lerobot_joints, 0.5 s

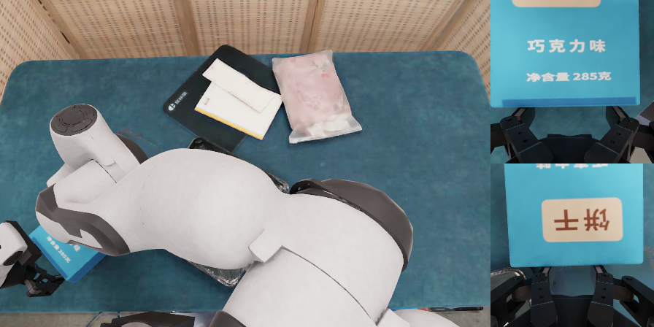R joints 45 41 16 -97 4 138 -134, 321 356 67, -18 14 -97, 61 80 0, 44. L joints -5 -41 92 -171 67 145 12, 169 465 63, 15 -13 -98, -60 -80 1, 85. Camera 167 6 847, 35 6 -94, 12 -99 -2
{"right_j1.pos": 44.8, "right_j2.pos": 40.8, "right_j3.pos": 16.2, "right_j4.pos": -96.8, "right_j5.pos": 4.4, "right_j6.pos": 137.7, "right_j7.pos": -134.0, "right_grip.pos": 52, "left_j1.pos": -5.3, "left_j2.pos": -41.0, "left_j3.pos": 91.5, "left_j4.pos": -171.4, "left_j5.pos": 66.6, "left_j6.pos": 145.1, "left_j7.pos": 11.9, "left_grip.pos": 100}

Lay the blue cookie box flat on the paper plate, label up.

{"right_j1.pos": 44.7, "right_j2.pos": 37.5, "right_j3.pos": 17.0, "right_j4.pos": -96.7, "right_j5.pos": 5.3, "right_j6.pos": 134.3, "right_j7.pos": -132.7, "right_grip.pos": 52, "left_j1.pos": 4.4, "left_j2.pos": -49.1, "left_j3.pos": 82.0, "left_j4.pos": -173.7, "left_j5.pos": 60.6, "left_j6.pos": 137.6, "left_j7.pos": 16.3, "left_grip.pos": 100}
